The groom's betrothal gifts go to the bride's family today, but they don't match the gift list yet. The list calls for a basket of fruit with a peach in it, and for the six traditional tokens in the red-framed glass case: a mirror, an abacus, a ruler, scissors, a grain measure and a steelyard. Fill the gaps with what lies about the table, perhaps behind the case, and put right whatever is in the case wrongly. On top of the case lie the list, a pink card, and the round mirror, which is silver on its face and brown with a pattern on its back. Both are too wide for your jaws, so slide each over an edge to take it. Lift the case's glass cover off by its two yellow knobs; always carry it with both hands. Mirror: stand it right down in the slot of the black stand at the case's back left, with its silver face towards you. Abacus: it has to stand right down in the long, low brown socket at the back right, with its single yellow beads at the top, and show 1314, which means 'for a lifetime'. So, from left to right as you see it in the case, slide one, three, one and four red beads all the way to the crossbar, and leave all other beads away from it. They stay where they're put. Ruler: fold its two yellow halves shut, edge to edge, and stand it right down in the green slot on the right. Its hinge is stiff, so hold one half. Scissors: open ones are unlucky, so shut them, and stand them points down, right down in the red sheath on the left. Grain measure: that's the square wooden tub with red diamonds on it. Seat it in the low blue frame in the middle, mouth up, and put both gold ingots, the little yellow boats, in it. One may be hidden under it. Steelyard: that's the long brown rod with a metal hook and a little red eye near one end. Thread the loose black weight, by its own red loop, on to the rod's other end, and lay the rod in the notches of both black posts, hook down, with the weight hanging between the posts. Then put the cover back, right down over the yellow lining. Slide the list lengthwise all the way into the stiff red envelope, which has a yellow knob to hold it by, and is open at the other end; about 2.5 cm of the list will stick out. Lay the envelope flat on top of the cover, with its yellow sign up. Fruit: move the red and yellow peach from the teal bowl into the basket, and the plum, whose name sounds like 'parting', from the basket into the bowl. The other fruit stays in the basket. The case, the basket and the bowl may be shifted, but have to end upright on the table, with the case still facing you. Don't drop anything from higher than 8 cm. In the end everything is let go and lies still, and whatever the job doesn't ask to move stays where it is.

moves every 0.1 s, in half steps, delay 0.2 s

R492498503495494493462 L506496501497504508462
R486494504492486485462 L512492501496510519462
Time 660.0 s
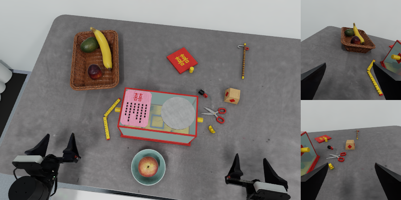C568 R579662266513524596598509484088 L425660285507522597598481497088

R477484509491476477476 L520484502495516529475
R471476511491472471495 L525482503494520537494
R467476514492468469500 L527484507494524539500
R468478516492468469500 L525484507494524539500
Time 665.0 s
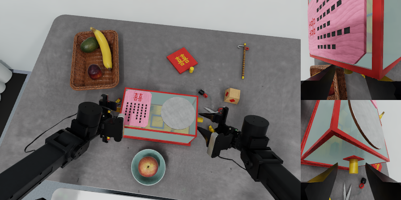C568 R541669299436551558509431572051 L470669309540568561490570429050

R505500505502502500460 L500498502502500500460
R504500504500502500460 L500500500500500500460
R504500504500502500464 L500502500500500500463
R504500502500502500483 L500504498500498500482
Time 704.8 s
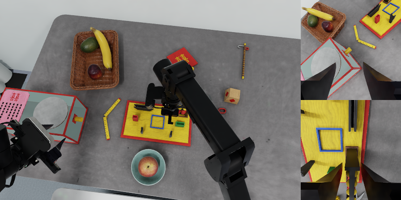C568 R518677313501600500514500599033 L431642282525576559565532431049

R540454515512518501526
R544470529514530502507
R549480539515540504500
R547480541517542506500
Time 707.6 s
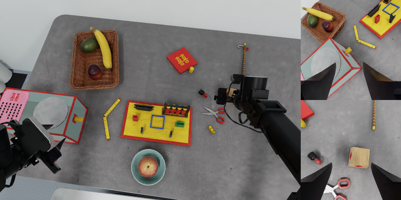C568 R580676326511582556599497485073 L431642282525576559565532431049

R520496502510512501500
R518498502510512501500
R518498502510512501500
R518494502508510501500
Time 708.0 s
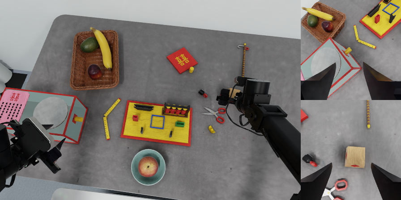C568 R583677325513580558598499479073 L431642282525576559565532431049

R515492504508508499500
R509490505506504497500
R505490505506502497500
R507490505
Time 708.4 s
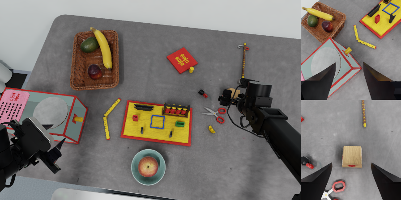C568 R585678325514579560597502475073 L431642282525576559565532431049

R507490505
R504492504
R504494504
R504496502
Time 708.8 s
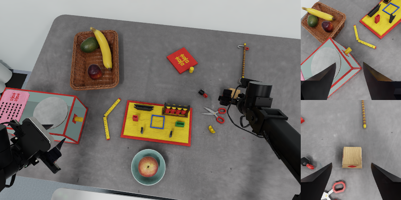C568 R585678325514578560597502475073 L431642282525576559565532431049

hold
hold
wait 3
R504514514500502498500 L513496505502510502524
R507528525 L523492511504520504524
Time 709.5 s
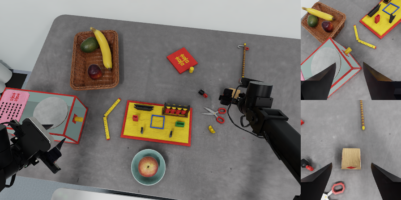C568 R585677326515578561597501475073 L431642282525576559565532431049

R507534527 L539486520507532505514
R505530524 L547484523509540505500
R505522522 L553484522511544505500
R504520520 L555484520513544505500
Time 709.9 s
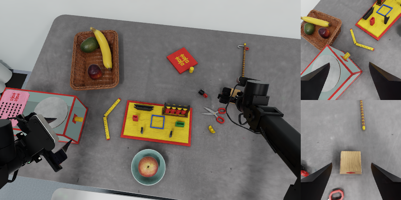C568 R587681329517578561596500474073 L436641284531576557555534424073

R504520518 L555484520515544504500
R502522518 L556484518515544504500
R501516512 L558486515513544505500
R498508504 L560486513515542504500
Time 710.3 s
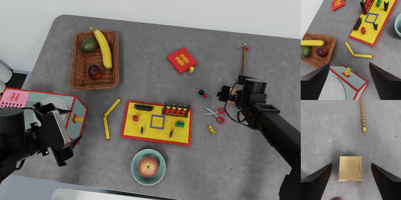C568 R587684332517577561596500473073 L444639287542574552535540415073

R498504502500500500463 L560486511514542502500
R498504502500500500463 L562486511514542502500
R498504502500500500476 L563488509514544500500
R498504500498500500492 L563490505516544500500
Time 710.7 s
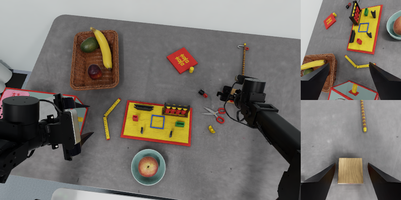C568 R588686333517577561596500473053 L457637290555571544507548413073

R498504500498500500492 L563490501516544500500
R498504500498500500492 L564490501516542500500
R498504498 L566492498516542498500
R498504498 L566494496516542498500
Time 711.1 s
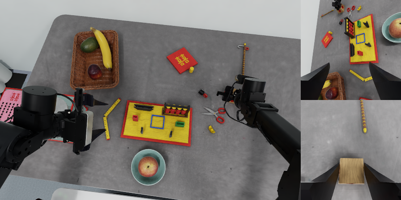C568 R588686334517577561596500473045 L468636292565568534484556419073

R496476498500500502490 L566494492518542498500
R494450499 L565496490518542496500
R478434503507504511490 L561496489516538496500
R463428510516508518490 L555498488514534496500
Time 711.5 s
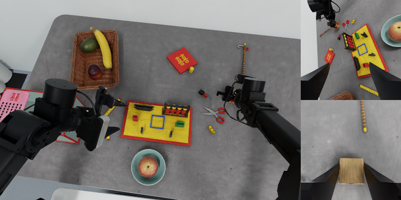C568 R588685333517578561596500473045 L479635291572565524467563429073

R443446509519510528490 L543498489512526497500
R432458508522512534490 L533500490508522497500
R428462506524514537490 L518500496504512498500
R430460506525514539490 L508500497502506498500
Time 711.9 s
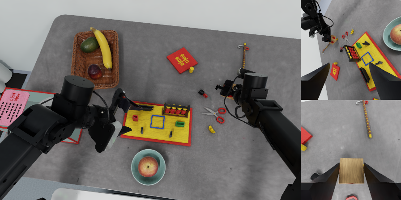C568 R580674334511575566594513469045 L489634289577562513454570445073

R430456506523512542490
R430456504523512542490 L502502496
R431458498521510544490 L502502496
R431458494519508544490 L502502496
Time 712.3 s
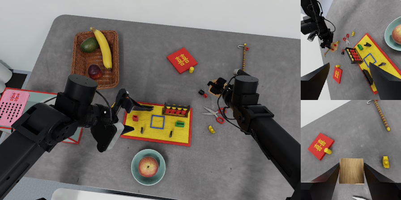C568 R567669334500567574585538465045 L491634289578561512452571448073

R433458492517508544490
R430458490515506545490
R432458486513506547490
R436458483513504547490
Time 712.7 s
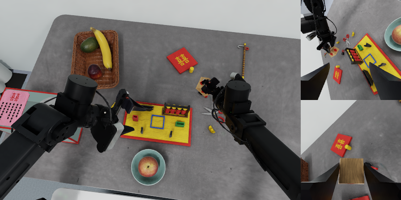C568 R554664332488559580570562465045 L491634289579561512453571448073

R437460481511504547490
R437460479509502545490
R436460473509500545490
R440462471508500547490
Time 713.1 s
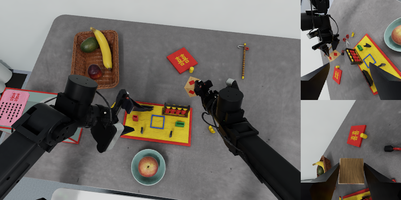C568 R541659328475549583548581467045 L491634289579561511452571448073

R442462468506498548490
R444462466504496548490
R445464462504496548490
R447464460501494546490
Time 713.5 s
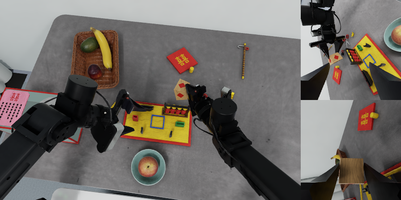C568 R530655322462539584524592468045 L491634289579561511452571448073

R449464458499492546490
R451464457499492546490
R452468453497492547490
R454468451497490545490
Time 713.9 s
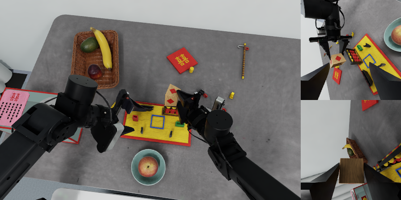C568 R520651315450529582498594466045 L491634289579561511452571448073

R458468449495488545490
R460468446493486545490
R464470448493486543490
R470470453494488537490
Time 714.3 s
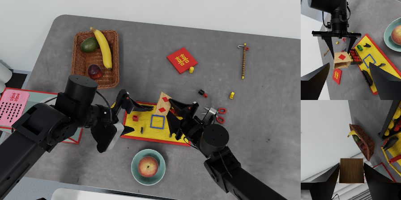C568 R512649305439518577476588460045 L491634289579561511452571448073

R480474462495490529490
R484476468497492525490
R487480471498492520490
R489482475500492516490
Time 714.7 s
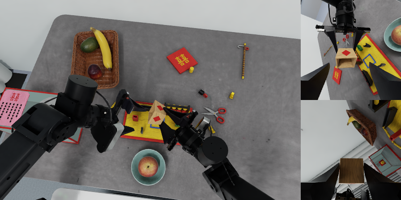C568 R506646298432510573461579453045 L491634289579561511452571448073

R492482479500494514490
R492484483499494512490
R494484483501494510490
R494486483501494510490
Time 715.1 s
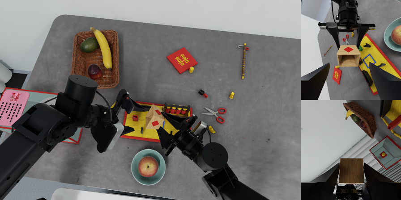C568 R504645294429505570456574449045 L491634289579561511452571448073

R494486481499494512490
R494484485501496510490
R497486490503496506490
R499488494
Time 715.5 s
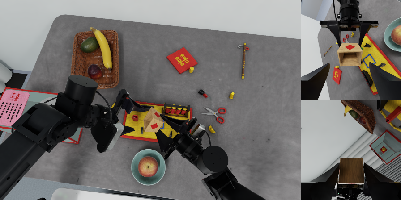C568 R503645291427503568453570447045 L491634289579561511452571448073

R502490496
R502490496
R502490496
R502492498
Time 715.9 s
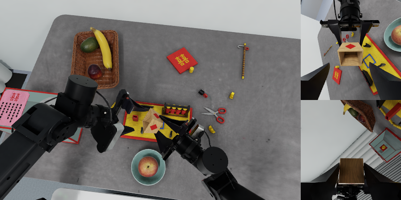C568 R503644291426502567453570446045 L491634289579561511452571448073

R502494500
hold
hold
hold
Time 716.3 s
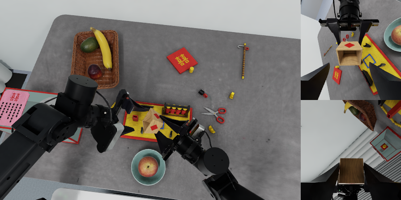C568 R503643290426501567453570447045 L491634289579561511452571448073

hold
L517514506498500498500
L533528510496502496500
L536528512
L529516511
L525510509
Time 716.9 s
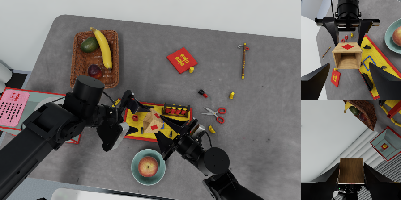C568 R503643290426500567453570447045 L494638289579561509452570447073

L523514509
L513510509
L503504508
L499500508502496500470
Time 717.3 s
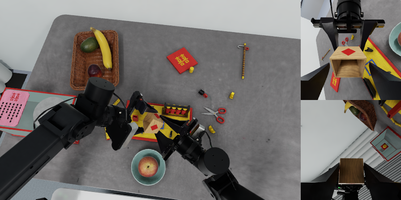C568 R503643290426500567453570447045 L499641290580560508452570448073

L499500506502496500470
L499500506502496500482
L499500506500498502489
L499500506500498502490
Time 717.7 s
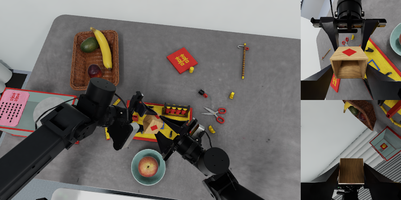C568 R503643290425501566453570446045 L500641290580559508453571448055

L499500506500498502490
R500500500502502500516 L498500504
R500500500502502500516 L498500504
R500500500500500500511
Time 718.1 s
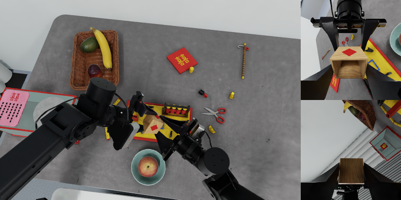C568 R503643290425501567453570446046 L500641290580560508452570447055

R498504498
R498504498
R498504498
R518502480
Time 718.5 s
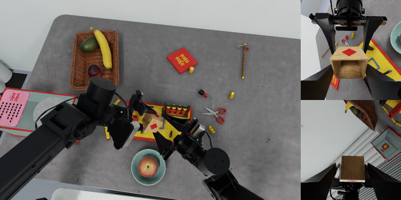C568 R503643291426500567452570447059 L499641291579561510453570447055

R538502463
R544500461
R538502467
R525508503501504490475
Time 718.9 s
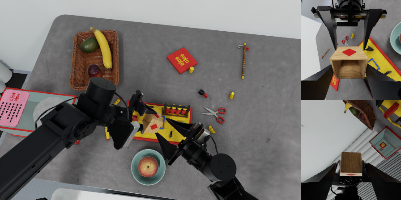C568 R507643286426500567452570447059 L499641291579560509453570447055

R514516537502510480475
R513522561503514470486 L505506507507502507490
R518528572502516466500 L508512515512502515490
R517524556501512472500 L506514513510502515490
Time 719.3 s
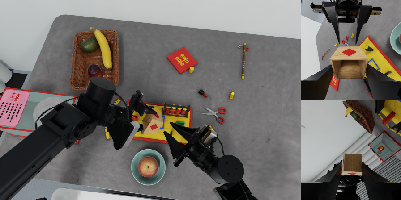C568 R511644286427503568455573448036 L500641291579560509453570447055

R518524554501510470500 L506520517513504523490
R523526562500512466500 L511526523518506530490
R522522550501510472500 L508524517515504524490
R526528547499508470500 L504530516515506526490
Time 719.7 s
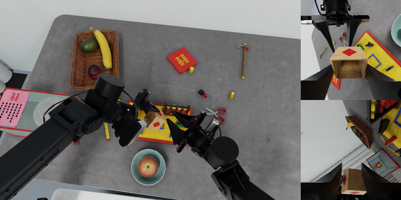C568 R514648299435517574467582452035 L502643294573568511444568453055

R529530559498508464500 L504532520518510530490
R526524547499508472500 L504526516515508524490
R529528543499506470500 L502530514515508526490
R538530552498506464500 L504534516518512532490
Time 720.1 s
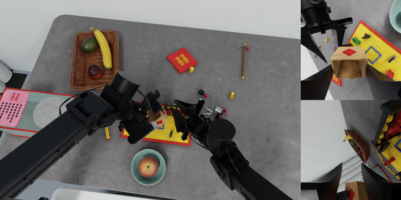C568 R518652309443529577481586453035 L504648297562577514431562463055

R533522542499506472500 L501530512513510525490
R535526538494504468500 L497534510513510527490
R542530548494504462500 L500538514518512532490
R536524536495504470500 L501532510513510525490
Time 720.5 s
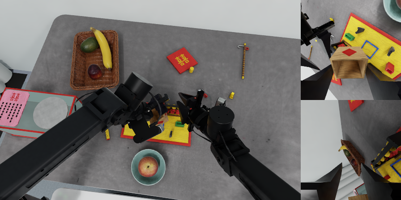C568 R523656316451539578495588453035 L505653299550585517420553472055

R540530532492502469500 L497536508513512527490
R549532539492500463500 L500540514516516530490
R564536545489500457500 L501552512519520538490
R567538541487498455500 L497556510519520540490
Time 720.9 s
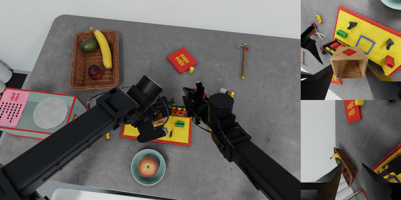C568 R530660324460551577512586450035 L506659302538590521411542483055

R568538534483496456500 L495556511519520540490
R570540530483494454500 L497554510517522538490
R571540522481492456500 L495550509516522536490
R575538518479492456500 L495544507514520533490
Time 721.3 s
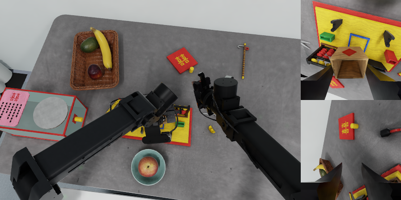C568 R540665331472563572531577445035 L506668303523594526403524496055

R578534511477490458500 L495532507511516527490
R577534507475488461500 L495526505508512521490
R577534501472486463500 L494514503506506515490
R576534497472484463500 L494508501503504510490
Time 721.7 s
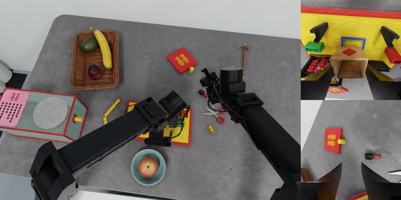C568 R552670335486576563552560439035 L507676304509595531401506510055

R577532491470482465500 L494504501503502506490
R579530487468480467500 L494502501
R574526481468480469500 L492504501
R566522478471482475500 L492504501
